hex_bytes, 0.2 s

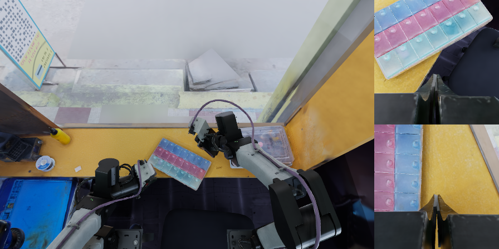R 43 787 295, -65 69 32, 44 0 90, 0. L -130 787 171, 75 51 42, 49 -1 -87, 0. Camera 844, -1 90 44, 100 1 0

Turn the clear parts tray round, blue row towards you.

802800804805807800FFF8018058057F4807802FFF
